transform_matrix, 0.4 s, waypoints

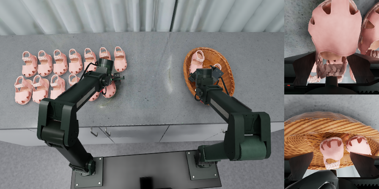R 361 -332 71, 54 -42 -73, 73 66 16, 82. L 419 163 55, 50 3 -87, -5 100 0, 59. Camera -23 17 823, 41 -3 -91, -7 -100 0
right matrix: -0.415 0.731 0.542 0.361 0.619 0.664 -0.420 -0.332 -0.667 0.161 -0.727 0.071; gripper: 0.082
left matrix: -0.867 -0.054 0.496 0.419 -0.045 0.999 0.030 0.163 -0.497 0.004 -0.868 0.055; gripper: 0.059

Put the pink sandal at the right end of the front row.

right matrix: -0.405 0.735 0.544 0.363 0.613 0.660 -0.435 -0.334 -0.679 0.158 -0.717 0.074; gripper: 0.083
left matrix: -0.867 -0.055 0.496 0.419 -0.045 0.998 0.032 0.164 -0.497 0.005 -0.868 0.055; gripper: 0.052
